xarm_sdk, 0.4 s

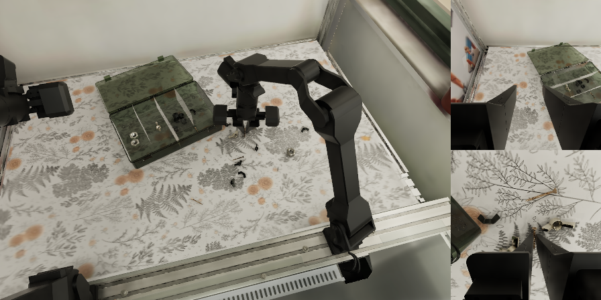R 373 -166 13, 0 0 -100, -27 -96 0, 3. L 352 300 282, 74 -1 -67, -2 -100 -1, 35. Camera -119 7 716, 52 -12 -84, -23 -97 0
right.set_servo_cartesian([372.6, -165.8, 12.7, 179.9, 0.1, -15.5])
right.set_gripper_position(25)
left.set_servo_cartesian([352.2, 299.5, 281.6, -179.0, -48.0, -2.0])
left.set_gripper_position(349)

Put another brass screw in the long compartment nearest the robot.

right.set_servo_cartesian([372.1, -163.1, 33.8, 179.9, 0.2, -15.1])
right.set_gripper_position(0)
left.set_servo_cartesian([352.3, 299.5, 281.7, -179.0, -48.0, -2.0])
left.set_gripper_position(347)
